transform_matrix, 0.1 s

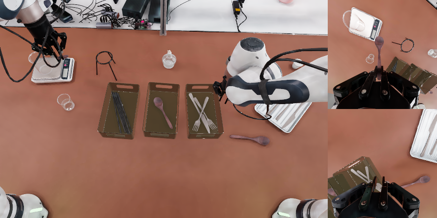R 475 -275 110, 1 -2 -100, -48 -88 2, 23. L 564 417 268, -13 -13 -98, 44 -89 6, 15. Camera -5 5 961, 45 -1 -89, 1 -100 2
right matrix: 0.877 -0.480 0.006 0.475 -0.480 -0.877 -0.024 -0.275 0.016 0.018 -1.000 0.110; gripper: 0.023
left matrix: 0.887 0.442 -0.133 0.564 0.426 -0.895 -0.132 0.417 -0.178 0.061 -0.982 0.268; gripper: 0.015

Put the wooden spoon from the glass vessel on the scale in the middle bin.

right matrix: 0.865 -0.502 0.003 0.467 -0.502 -0.865 -0.004 -0.312 0.004 0.002 -1.000 0.116; gripper: 0.022
left matrix: 0.898 0.436 -0.050 0.545 0.428 -0.896 -0.119 0.386 -0.097 0.085 -0.992 0.258; gripper: 0.000
